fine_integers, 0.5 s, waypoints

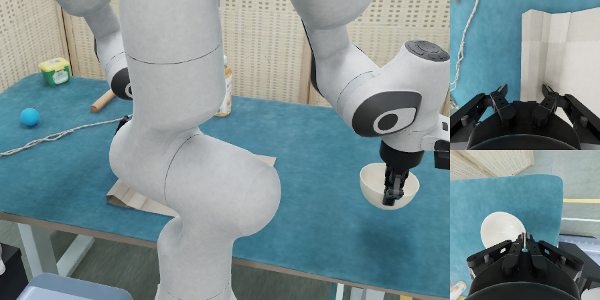R 330 -524 133, 17 1 -98, -98 -7 -17, 5. L 414 77 35, -1 37 -93, 8 -93 -37, 80. Camera -507 -474 739, 79 28 -54, 33 -94 0
33033,-52383,13253,-22074,20470,-1822,514,41440,7747,3489,-27620,-1178,-44,7962

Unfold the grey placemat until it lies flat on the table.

33032,-52384,13257,-22062,20464,-1839,10,40848,12373,4556,-27785,-833,56,8022
